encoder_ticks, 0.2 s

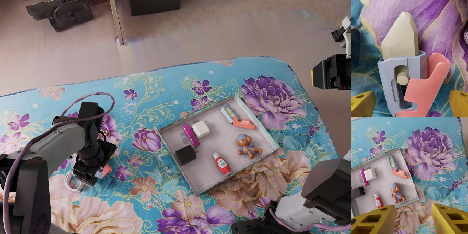R joints -40 85 106 -93 -26 -33, 255 -370 319, 50 15 -85, 0 -99 -17, 36. L joints -13 92 49 -47 0 -69, 245 191 22, 1 0 -100, 83 -56 1, 73. Camera -81 19 808, 51 -8 -86, -15 -99 0
1594,3012,3258,992,1754,1673,36,1898,3094,2608,1518,2049,1259,73

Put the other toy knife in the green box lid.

1594,3012,3258,992,1754,1673,35,1903,3110,2611,1520,2050,1259,74
